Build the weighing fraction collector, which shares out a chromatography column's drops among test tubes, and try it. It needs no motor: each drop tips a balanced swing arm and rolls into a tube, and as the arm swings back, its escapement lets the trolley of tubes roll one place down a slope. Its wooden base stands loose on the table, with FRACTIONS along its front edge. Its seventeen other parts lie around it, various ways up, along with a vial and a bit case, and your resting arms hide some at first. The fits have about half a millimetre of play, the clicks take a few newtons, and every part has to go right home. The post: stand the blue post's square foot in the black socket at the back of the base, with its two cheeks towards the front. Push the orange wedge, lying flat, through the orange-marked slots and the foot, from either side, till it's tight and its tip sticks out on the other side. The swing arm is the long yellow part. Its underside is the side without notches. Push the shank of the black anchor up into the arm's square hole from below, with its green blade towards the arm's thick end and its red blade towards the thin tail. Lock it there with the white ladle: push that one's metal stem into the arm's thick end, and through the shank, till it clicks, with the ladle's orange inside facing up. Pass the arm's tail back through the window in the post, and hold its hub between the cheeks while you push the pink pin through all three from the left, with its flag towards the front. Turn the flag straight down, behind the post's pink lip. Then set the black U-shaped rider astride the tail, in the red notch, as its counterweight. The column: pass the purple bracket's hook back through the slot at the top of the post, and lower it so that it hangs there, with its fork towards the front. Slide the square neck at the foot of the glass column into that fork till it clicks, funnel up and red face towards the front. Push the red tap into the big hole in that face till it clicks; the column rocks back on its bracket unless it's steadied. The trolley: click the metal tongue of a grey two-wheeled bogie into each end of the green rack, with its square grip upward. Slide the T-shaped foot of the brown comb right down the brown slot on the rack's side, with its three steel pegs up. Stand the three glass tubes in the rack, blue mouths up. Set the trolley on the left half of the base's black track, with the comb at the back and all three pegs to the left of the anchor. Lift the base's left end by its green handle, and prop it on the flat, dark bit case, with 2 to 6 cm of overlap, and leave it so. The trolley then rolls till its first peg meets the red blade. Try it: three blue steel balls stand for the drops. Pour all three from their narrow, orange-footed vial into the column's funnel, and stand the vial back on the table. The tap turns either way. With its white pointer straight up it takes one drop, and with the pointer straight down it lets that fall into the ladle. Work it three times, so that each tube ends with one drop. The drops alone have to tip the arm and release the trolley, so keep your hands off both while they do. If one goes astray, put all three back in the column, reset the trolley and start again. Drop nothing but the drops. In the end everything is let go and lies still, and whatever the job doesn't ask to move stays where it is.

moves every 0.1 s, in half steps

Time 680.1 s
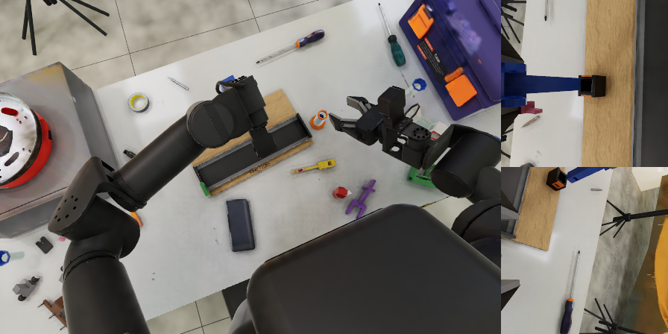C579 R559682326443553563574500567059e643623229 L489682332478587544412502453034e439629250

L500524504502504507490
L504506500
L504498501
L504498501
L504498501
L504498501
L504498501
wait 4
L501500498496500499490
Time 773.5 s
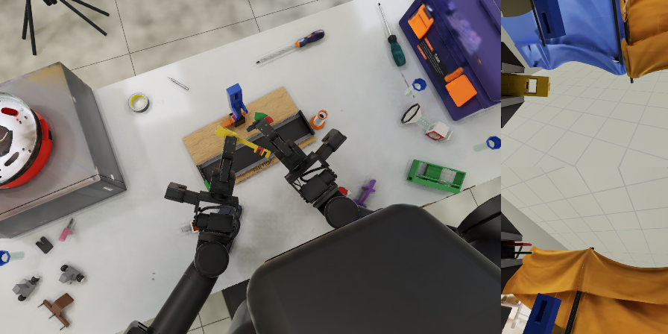C579 R507663310432461562489589545018e608653229 L490664301522459589508410457023e449654180

R514498503
R516498504
R516498504
R510498502
hold
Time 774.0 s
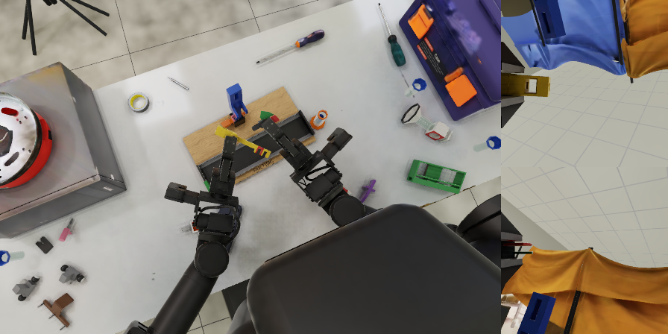C579 R510663310432461562489589545018e610652229 L490664301522459589508410457023e448653180

hold
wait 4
L495514492491508512490
L488526485482514521490
L463540480472516536490
L446548478466518547490
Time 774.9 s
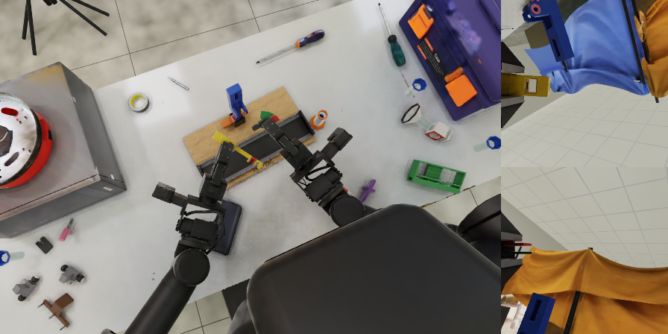C579 R510663310432460562489589545018e610652229 L488670299534476591519407468023e439648178

L434550478464516551490
L437546481465516549490
L439546482465518549490
L434546482465518549490
L434546482467516550490e449434511
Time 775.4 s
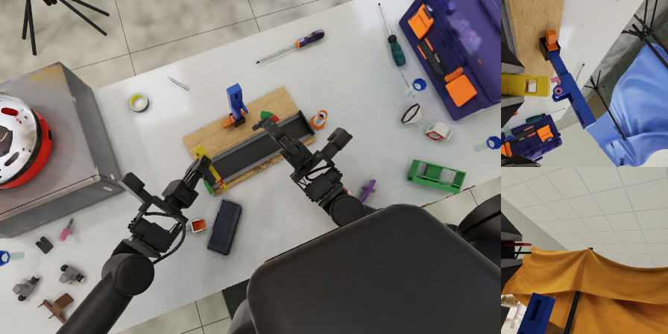C579 R510663310432460562489589545018e610652229 L472685292548527583557418494023e415627178

L434546482466516551490e463448514
L433548484465516549490
L430546487465516549490
L431548485465516549490
L430550487467516550490
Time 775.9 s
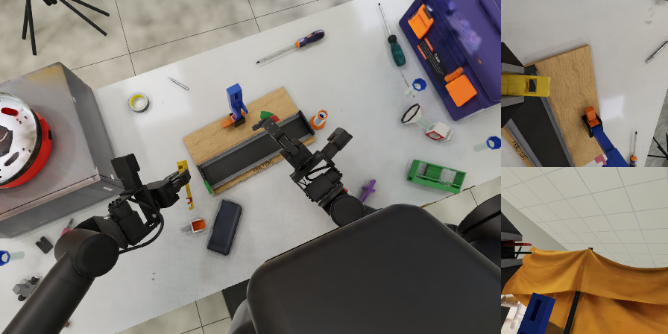C579 R510663310432460562489589545018e610652229 L453702285533577555590457506023e409619185

L432554488467516550490
L436556489466516547490
L441558491467514543490
L447558493470514540490
L465550496482510525490
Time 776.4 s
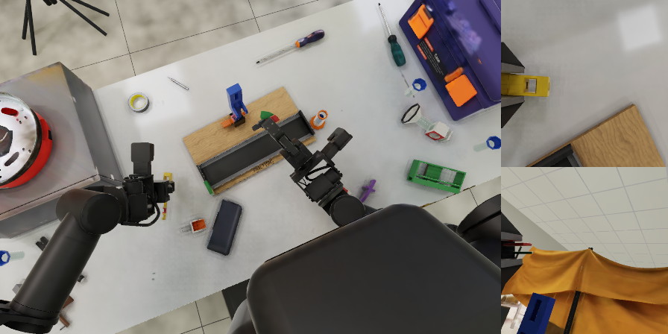C579 R510663310432460562489589545018e610652229 L438718280504596526600497499023e411627199

L480540501491504514490
L489524496493502506490
L497506501
L495500502e505506498
Le505506498
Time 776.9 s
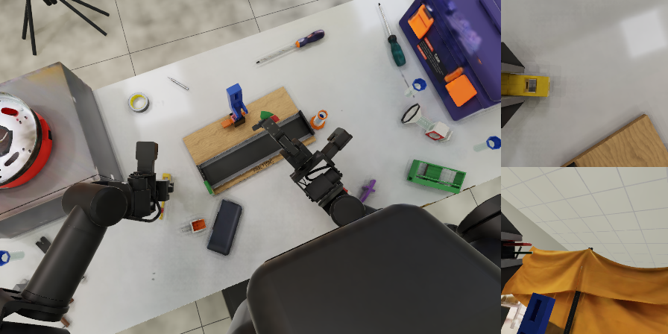C579 R510663310432460562489589545018e610652229 L436721280500597523600501497023e413630202

hold
hold
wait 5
L498504499500498500490
L497508497499496502490
L497508497
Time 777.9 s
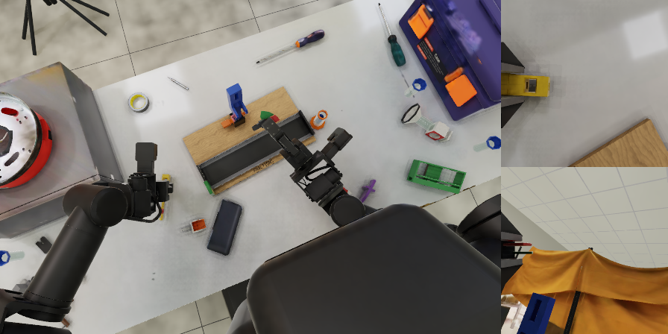C579 R510663310432460562489589545018e610652229 L436723279499598522600501499023e414630202

L496508499
L494510498502496501490
L497510497
L497508497
L496506500
